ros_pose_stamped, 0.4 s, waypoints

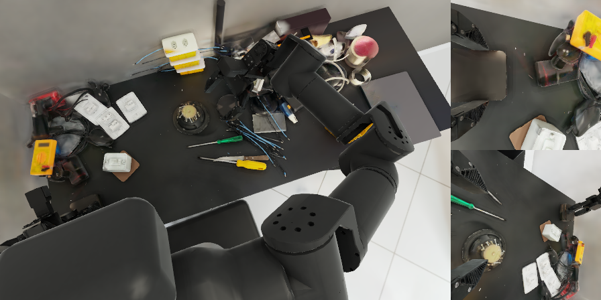R 426 -202 182, -12 70 -70, 98 17 1, 105. L 257 312 46, 34 3 -94, 11 -99 0, 87. Camera 105 -143 887, 24 -8 -97, -31 -95 0
right_pose: {position: {x: 0.4262, y: -0.2016, z: 0.1820}, orientation: {x: -0.593, y: -0.708, z: -0.249, w: 0.293}}
right_gripper: {position: 0.1050}
left_pose: {position: {x: 0.2573, y: 0.3120, z: 0.0462}, orientation: {x: -0.983, y: -0.052, z: -0.175, w: 0.008}}
left_gripper: {position: 0.0870}

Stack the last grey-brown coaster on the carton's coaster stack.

right_pose: {position: {x: 0.4264, y: -0.2016, z: 0.1820}, orientation: {x: -0.593, y: -0.708, z: -0.249, w: 0.293}}
right_gripper: {position: 0.1045}
left_pose: {position: {x: 0.2571, y: 0.3123, z: 0.0452}, orientation: {x: -0.983, y: -0.053, z: -0.174, w: 0.008}}
left_gripper: {position: 0.1049}
